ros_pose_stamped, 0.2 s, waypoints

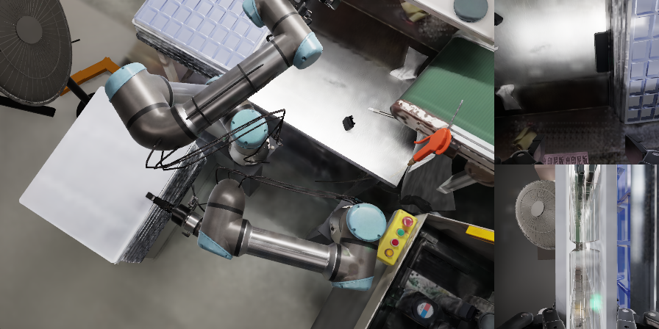R -369 410 -97, -15 99 -4, 3 -3 -100, 50. L 382 292 437, 49 1 -87, -1 100 1, 88. Camera -326 -33 1478, 18 15 -97, 64 -77 0
right_pose: {position: {x: -0.3688, y: 0.4100, z: -0.0966}, orientation: {x: -0.717, y: -0.064, z: 0.045, w: 0.693}}
right_gripper: {position: 0.0498}
left_pose: {position: {x: 0.3823, y: 0.2920, z: 0.4369}, orientation: {x: -0.006, y: 0.967, z: 0.005, w: 0.256}}
left_gripper: {position: 0.0876}

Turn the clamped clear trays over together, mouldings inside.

right_pose: {position: {x: -0.3593, y: 0.4030, z: -0.1044}, orientation: {x: -0.713, y: -0.064, z: 0.043, w: 0.697}}
right_gripper: {position: 0.0094}
